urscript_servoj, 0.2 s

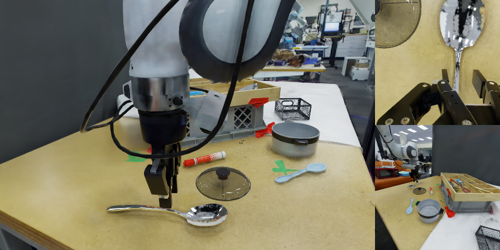R joints 19 44 13 -99 -14 142 9, 572 336 47, -1 0 -100, -48 88 0, 38. Camera 311 581 312, 61 -71 -35, -77 -64 -4
servoj([0.3244, 0.7721, 0.2233, -1.7275, -0.2491, 2.4773, 0.1546])
rq_move(145)

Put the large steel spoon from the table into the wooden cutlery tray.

servoj([0.3421, 0.8443, 0.2038, -1.6924, -0.2559, 2.5153, 0.1774])
rq_move(144)
